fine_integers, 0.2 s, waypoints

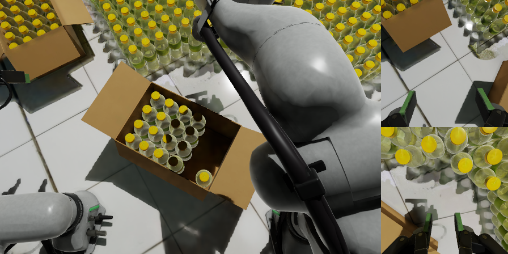R 583 -137 253, 3 6 -100, 29 -95 -5, 39. L 343 445 370, 44 -2 -90, 3 -100 4, 90. Camera 57 -47 925, 28 3 -96, 2 -100 -3
58279,-13671,25310,-30503,-4578,-595,3863,34318,44541,37003,30314,645,7025,9026

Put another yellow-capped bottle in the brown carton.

65321,-15518,22310,-31157,-4713,119,3904,34318,44539,37002,30314,645,7025,9026
